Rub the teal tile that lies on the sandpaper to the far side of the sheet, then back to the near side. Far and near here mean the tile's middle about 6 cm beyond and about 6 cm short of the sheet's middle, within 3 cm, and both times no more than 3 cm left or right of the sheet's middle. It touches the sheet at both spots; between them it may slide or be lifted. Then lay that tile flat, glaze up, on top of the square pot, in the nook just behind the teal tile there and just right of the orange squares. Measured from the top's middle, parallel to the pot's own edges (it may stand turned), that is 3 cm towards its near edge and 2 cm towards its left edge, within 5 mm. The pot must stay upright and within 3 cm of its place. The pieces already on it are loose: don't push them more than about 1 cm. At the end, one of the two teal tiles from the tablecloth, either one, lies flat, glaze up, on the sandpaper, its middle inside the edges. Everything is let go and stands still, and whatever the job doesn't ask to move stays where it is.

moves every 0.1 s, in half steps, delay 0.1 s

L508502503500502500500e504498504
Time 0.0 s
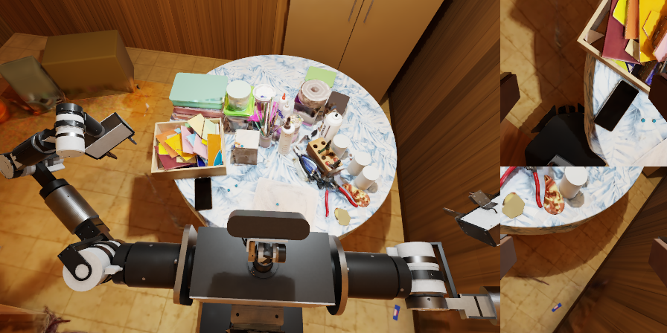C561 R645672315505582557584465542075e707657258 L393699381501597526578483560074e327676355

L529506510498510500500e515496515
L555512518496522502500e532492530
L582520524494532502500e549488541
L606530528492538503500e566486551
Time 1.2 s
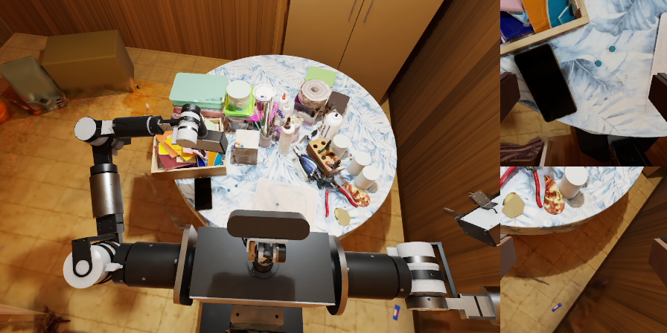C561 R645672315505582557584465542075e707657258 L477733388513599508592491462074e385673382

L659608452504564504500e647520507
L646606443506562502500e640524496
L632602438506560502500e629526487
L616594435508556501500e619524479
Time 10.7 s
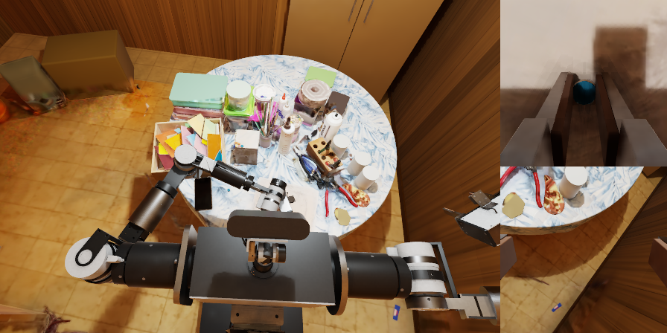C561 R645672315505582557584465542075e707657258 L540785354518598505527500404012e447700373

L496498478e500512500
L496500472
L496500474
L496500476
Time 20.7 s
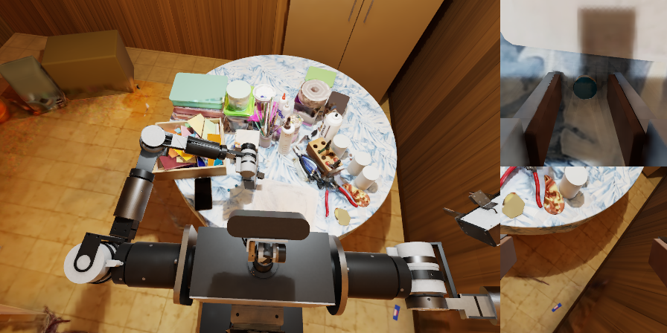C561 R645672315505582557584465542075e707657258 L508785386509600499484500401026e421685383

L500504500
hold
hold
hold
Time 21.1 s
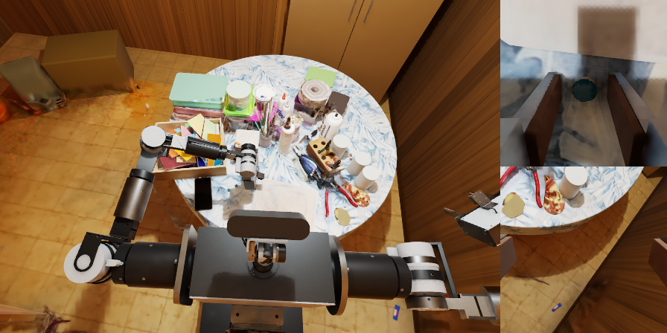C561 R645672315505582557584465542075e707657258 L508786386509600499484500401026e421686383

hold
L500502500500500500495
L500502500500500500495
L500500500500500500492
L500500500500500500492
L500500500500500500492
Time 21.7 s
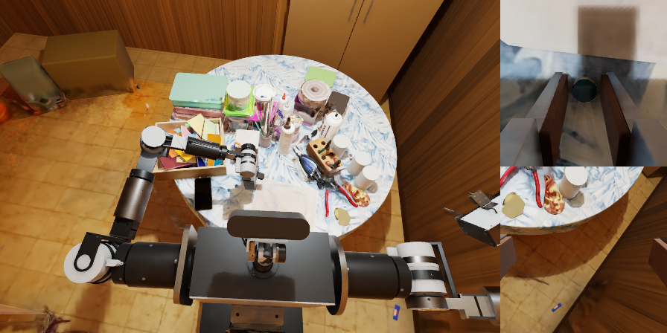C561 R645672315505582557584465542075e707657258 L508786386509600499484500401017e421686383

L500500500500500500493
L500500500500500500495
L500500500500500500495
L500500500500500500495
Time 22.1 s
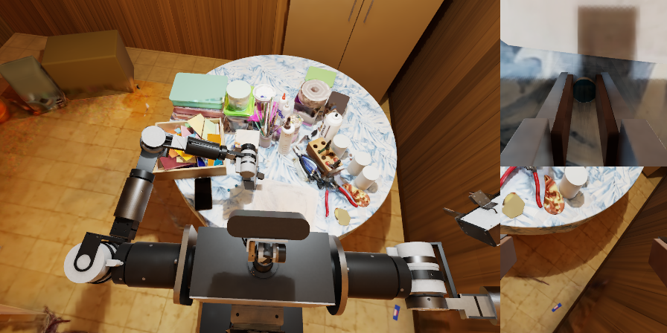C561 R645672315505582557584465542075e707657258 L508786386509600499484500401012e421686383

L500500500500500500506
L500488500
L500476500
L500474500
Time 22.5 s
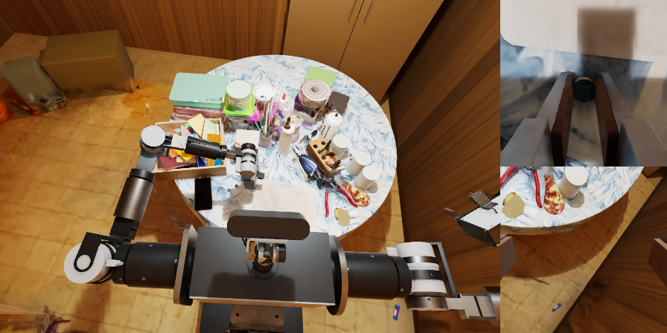C561 R645672315505582557584465542075e707657258 L508784386509600499484500401012e421685383

L500474500
L500472500
L500472500
L500476502
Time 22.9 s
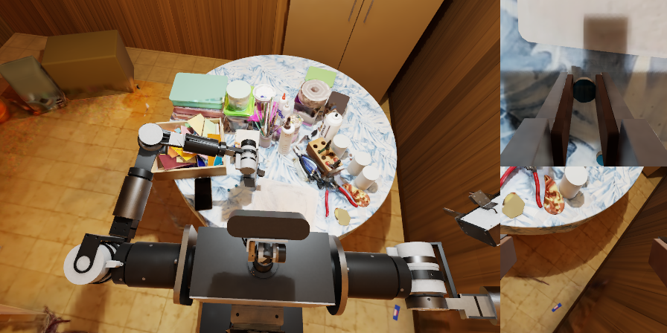C561 R645672315505582557584465542075e707657258 L508778386509600499484500401012e420682383

L500488502
hold
hold
hold
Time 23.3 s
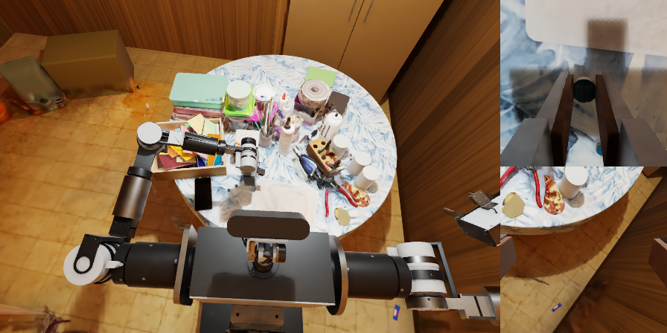C561 R645672315505582557584465542075e707657258 L508776386509600499484500401012e420680382

L498496502500496500500e498500500
L495484512500484500500e494496500
L488468527500470502500e488490501
L483454537500460502500e482484501
L479444544500450500500e478480502
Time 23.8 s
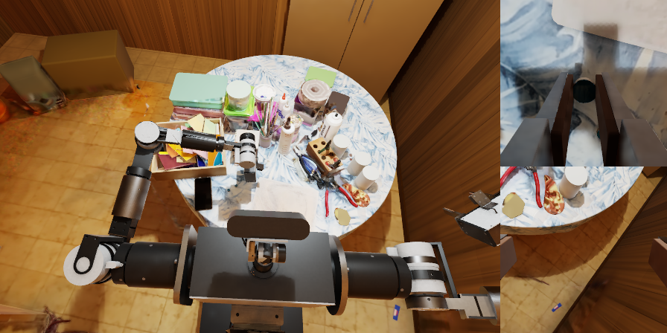C561 R645672315505582557584465542075e707657258 L505770391508600501506500400012e417678383

L473436546502442500500e474478502
L471432546502440500500e472478500
L469430544500440498500e474478500
L469432538500444498500e474478500
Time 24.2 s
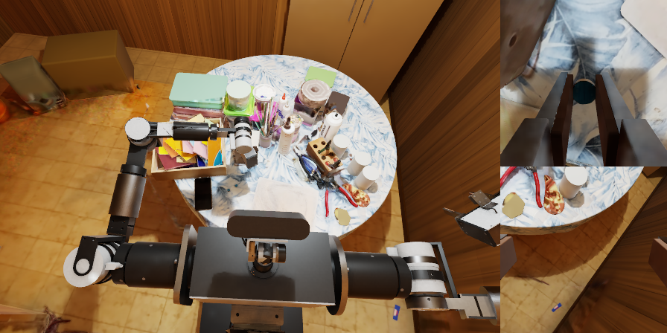C561 R645672315505582557584465542075e707657258 L499755401507600504551500414012e412674383

L468438534500450498500e478480498
L474448528500456498500e480484499
L479460520500466500500e488488499
L489478511500482500500e492494499
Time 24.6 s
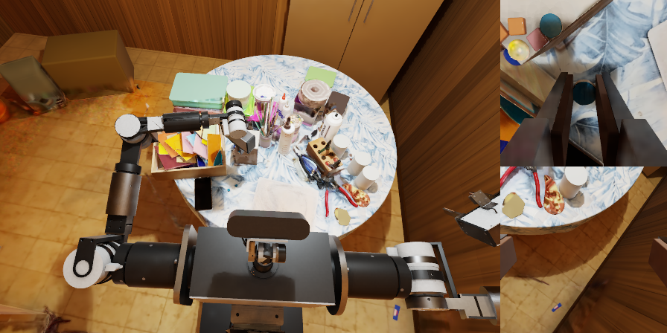C561 R645672315505582557584465542075e707657258 L492744407505600506577500436012e408671383

L498492504e496498500
hold
hold
hold
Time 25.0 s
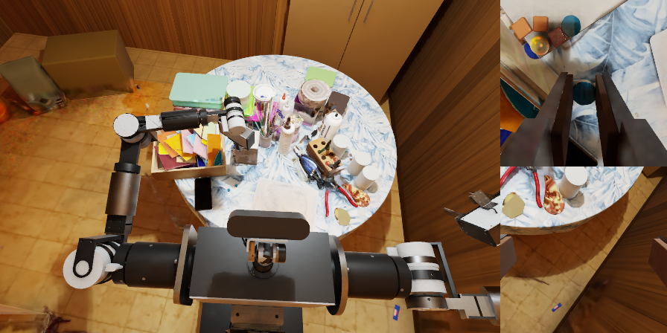C561 R645672315505582557584465542075e707657258 L492743408505600506578500437012e407670382

hold
L503504510
L506506522
L506508524
L506508524
L506506522
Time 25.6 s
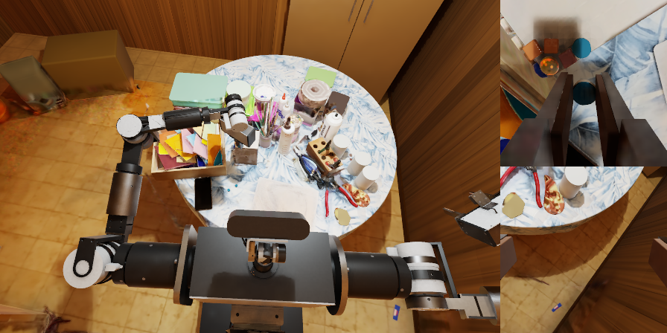C561 R645672315505582557584465542075e707657258 L493744413505600506578500438012e410671382

L505506520
L505506518
L505506514
L505504514
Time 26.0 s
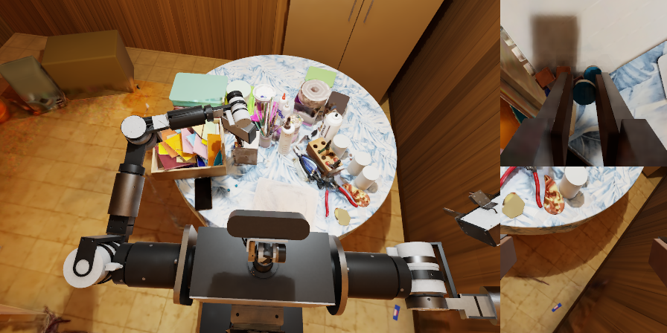C561 R645672315505582557584465542075e707657258 L494745417505600506578500438012e412673382

L503504512
L503504510
L502502506
L502504506
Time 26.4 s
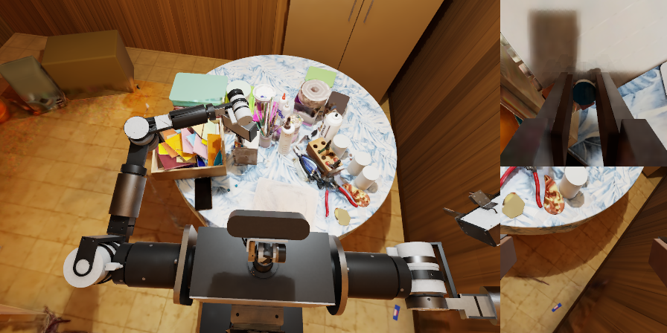C561 R645672315505582557584465542075e707657258 L495745419505600506578500438012e414674382

L505506508
L506504506
L504504504
L504504504
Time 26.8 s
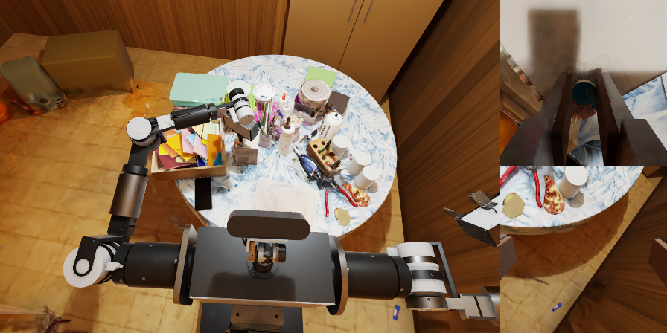C561 R645672315505582557584465542075e707657258 L496746421505600506578500438012e415674382

L504504504
L504504504
L502504504
L500504502
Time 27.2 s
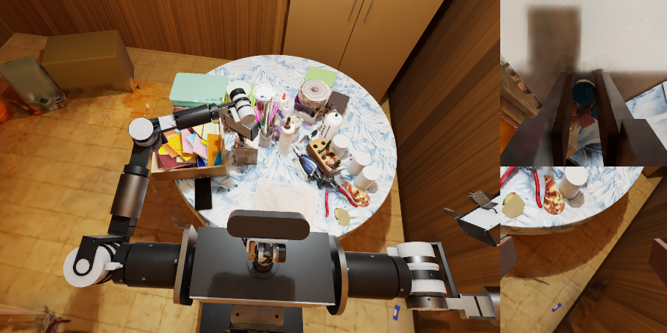C561 R645672315505582557584465542075e707657258 L497747421505600506578500438012e417675382

L500504500
L502504500
L502506500
L500506500
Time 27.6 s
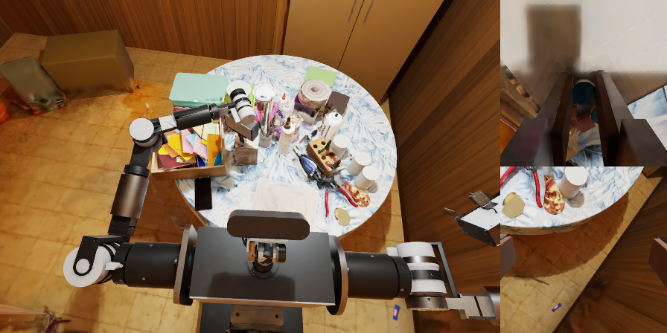C561 R645672315505582557584465542075e707657258 L497748422505600506578500438012e417675382

L500504502
L500504502
L500504500
L500504500
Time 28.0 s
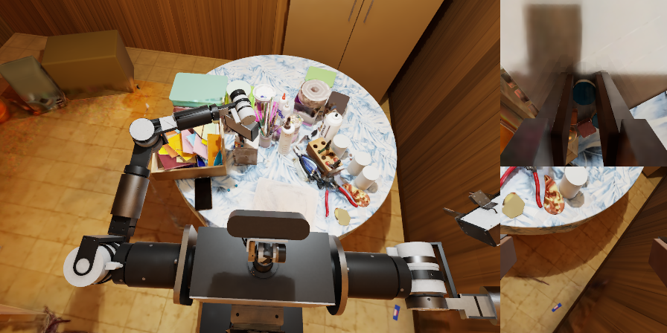C561 R645672315505582557584465542075e707657258 L497749422505600506578500438012e417676382

L500504500
L500506500
L500504500
hold
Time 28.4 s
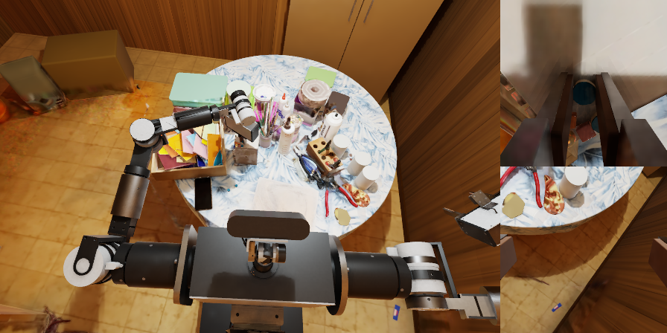C561 R645672315505582557584465542075e707657258 L497749422505600506578500437012e417676382

hold
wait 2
L500500500500500500514
L500500500500500500507
hold
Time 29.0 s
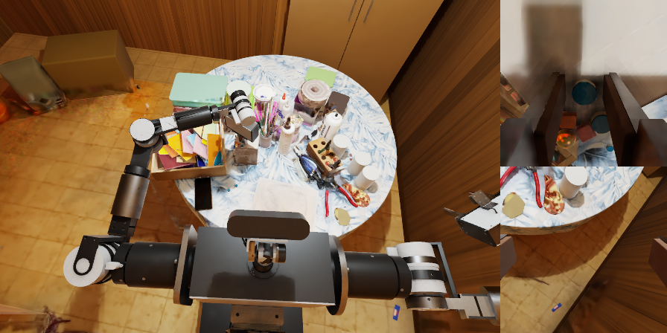C561 R645672315505582557584465542075e707657258 L497749422505600506578500437021e417676382

hold
hold
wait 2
L507500508
L513500515
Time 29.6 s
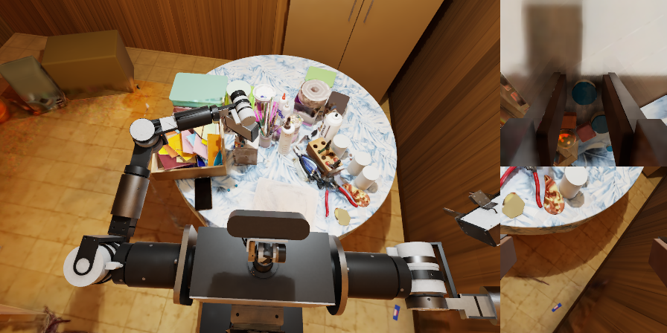C561 R645672315505582557584465542075e707657258 L497749423505600507578500438020e418676382

L513500513
L511500511
L509500509
L504500502500500500495
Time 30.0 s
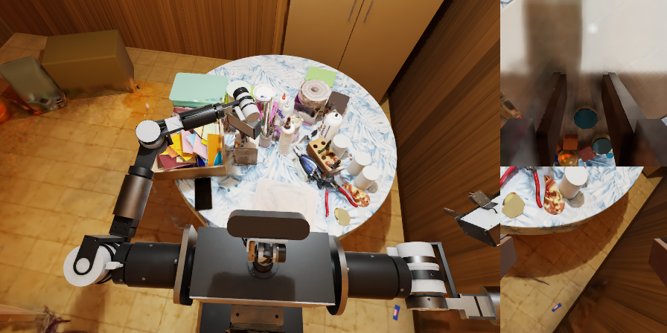C561 R645672315505582557584465542075e707657258 L500749425505600507578500438020e421677381

L500500500500500500495
L500500500500500500493
L500500500500500500493
L500500500500500500495
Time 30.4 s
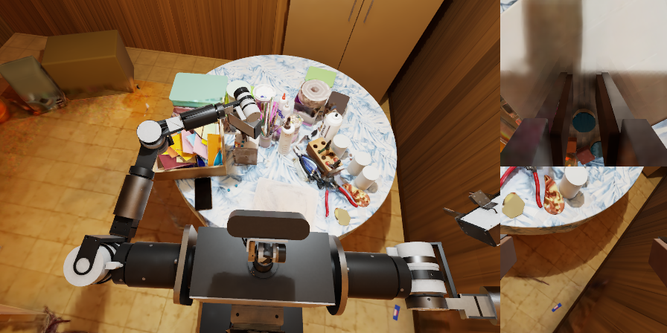C561 R645672315505582557584465542075e707657258 L500749425505600507578500438010e422677381

L500500500500500500495
L500500500500500500495
hold
hold
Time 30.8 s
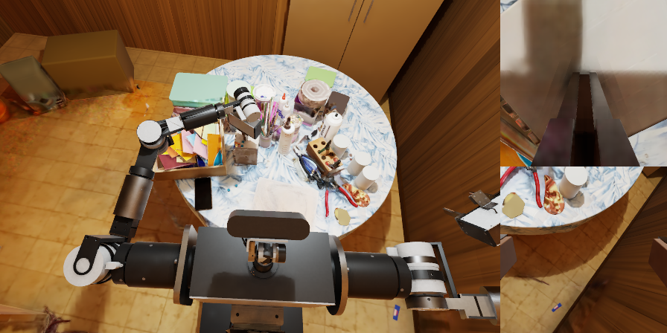C561 R645672315505582557584465542075e707657258 L500749425505600507578500438000e422677381

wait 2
L496500494
L491500491
L494500494
L498500496
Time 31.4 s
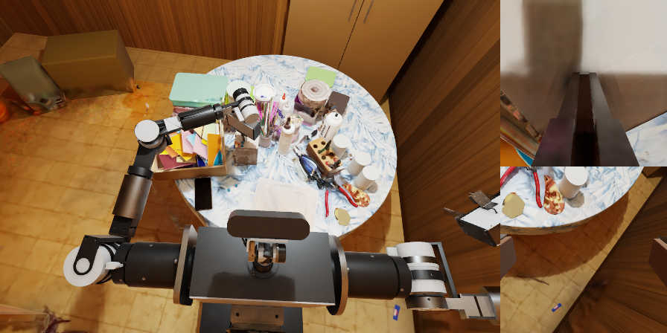C561 R645672315505582557584465542075e707657258 L499750424505600506578500438000e420677382

L498500494
L498500496
hold
L500496502
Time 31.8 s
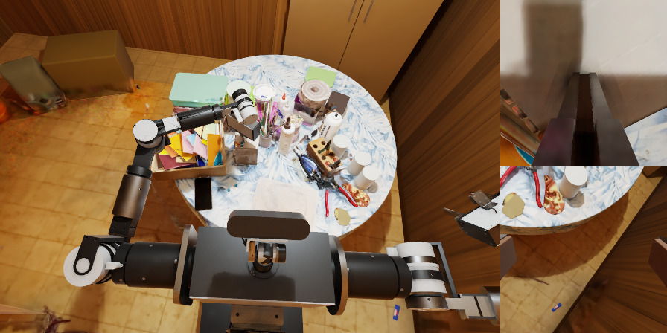C561 R645672315505582557584465542075e707657258 L498750423505600507578500438000e419677382

L502492504
L502482502500500500526
L502474500500500500526
L502472500502500500509
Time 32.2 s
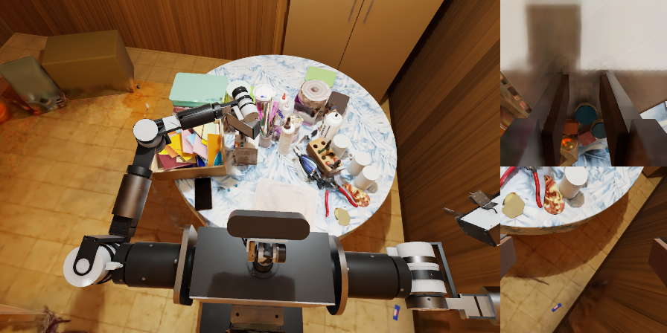C561 R645672315505582557584465542075e707657258 L498746424505600506578500438026e420675382

L500484500
hold
hold
hold
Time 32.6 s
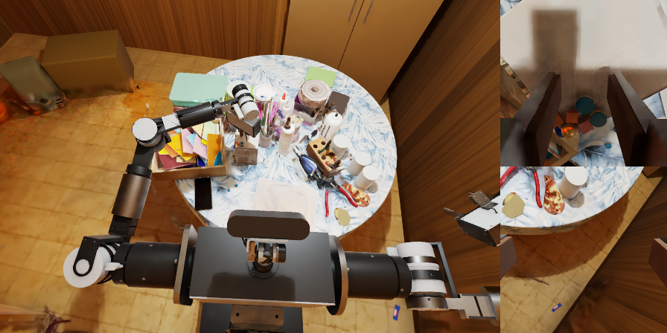C561 R645672315505582557584465542075e707657258 L499744424505600507578500438026e420674381

L505500488e500500500
L515500459498496500500e498500500
L521498430498492500500e496498500
L522496416500492500500e492498501
L519494424500494500500e494498500
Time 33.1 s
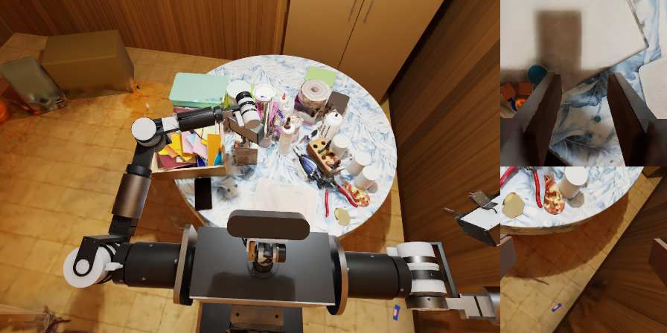C561 R645672315505582557584465542075e707657258 L503744410505600507582500442026e419673381

L511496453500496500500e496498500
L503498482e496500500
hold
hold
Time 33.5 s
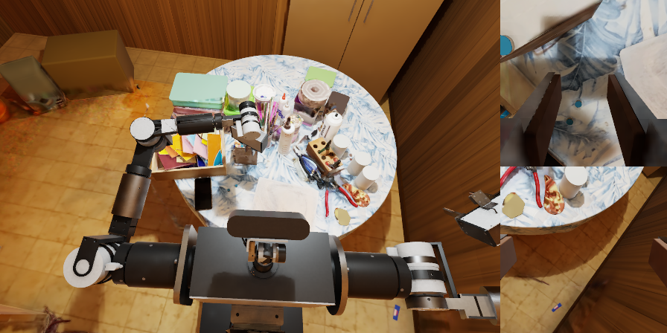C561 R645672315505582557584465542075e707657258 L504743404505600507583500444026e419673381

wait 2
L496510500502500500500e494502502
L486532497506498500500e480504505
L469560488508498501500e467508508
L454584475508498503500e455512511
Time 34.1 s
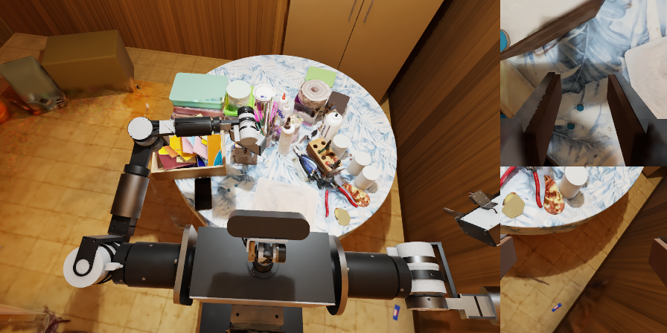C561 R645672315505582557584465542075e707657258 L501750403505599511583502445026e414674382

L443600458e447514510
L431606439e441514510
L428600423496502500500e440516508
L432588417492504499500e448516506
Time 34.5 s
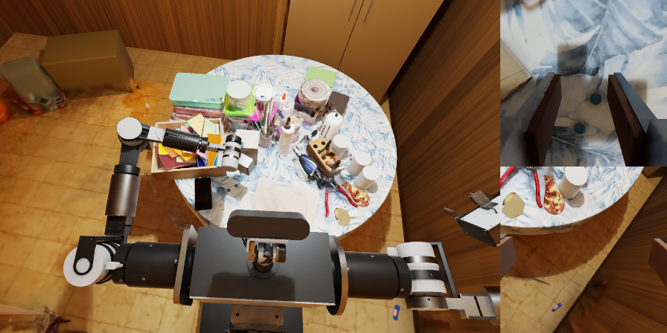C561 R645672315505582557584465542075e707657258 L489770392504599512583503445026e405677384

L443566428492502499500e458512503
L465536454494500500500e476506502
L487512483e492502501
L498502496
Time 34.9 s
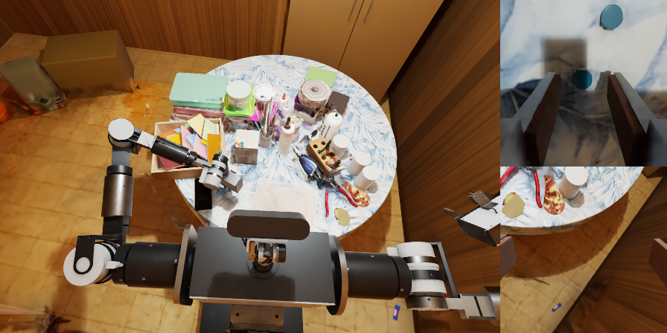C561 R645672315505582557584465542075e707657258 L479782379505600507583500444026e397679385

hold
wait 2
L500504502
L500506502
L500506500
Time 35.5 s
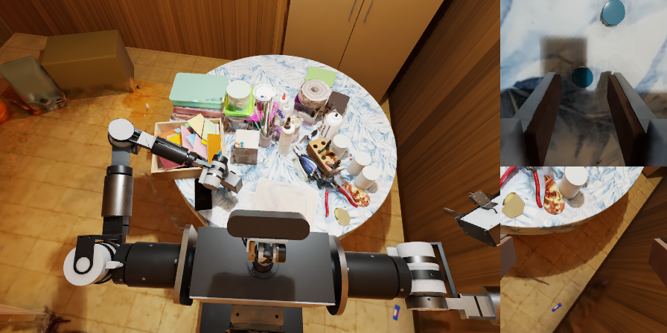C561 R645672315505582557584465542075e707657258 L479783379505600507583500444026e397680385

L500506500
L500506502
L500506502e494518502
L500504500e494520502
